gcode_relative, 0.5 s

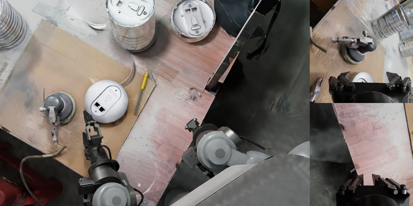R 209 -161 52, 28 -8 -96, 95 20 25, 24. L 390 114 117, 84 -7 -55, 46 -46 76, 89. Camera 164 10 1278, 14 -9 -99, -53 -85 0

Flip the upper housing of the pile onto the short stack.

T1 G91 G1 X0.0 Y0.0 Z0.0 A0.0 B0.0 C0.0 S24.5
T2 G91 G1 X-24.1 Y-57.4 Z-43.8 A-13.9 B14.8 C3.6 S89.4
